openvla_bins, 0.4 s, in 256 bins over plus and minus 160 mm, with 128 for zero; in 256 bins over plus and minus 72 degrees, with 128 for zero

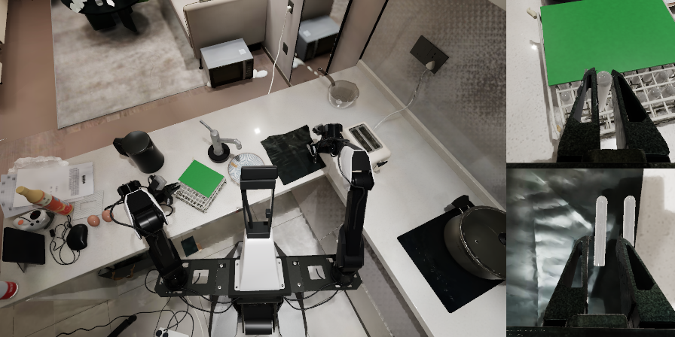R 303 -107 1153, -22 -10 97, 93 -32 17, 20. L -315 71 979, 61 -40 68, 73 61 -30, 10. Camera 1042, 0 -46 -89

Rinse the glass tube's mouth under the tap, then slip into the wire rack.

128 129 128 128 128 128 56 129 129 129 128 128 128 0
